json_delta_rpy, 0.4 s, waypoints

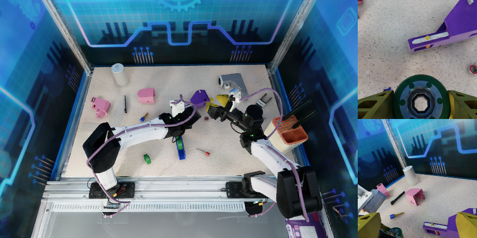R 320 -144 250, 69 72 -1, 68 -66 -31, 69. L 307 -5 130, 69 -6 -73, 5 -99 12, 50. Camera -164 -8 951, 49 1 -87, 0 -100 -2

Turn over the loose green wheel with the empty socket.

{"right": {"position": {"x": 0.0, "y": 0.0, "z": 0.6}, "rotation": {"roll": 0.0, "pitch": -0.1, "yaw": 0.0}, "grip": 0.76}, "left": {"position": {"x": -4.7, "y": -63.3, "z": -58.4}, "rotation": {"roll": 5.9, "pitch": -9.0, "yaw": -0.4}, "grip": 0.39}}
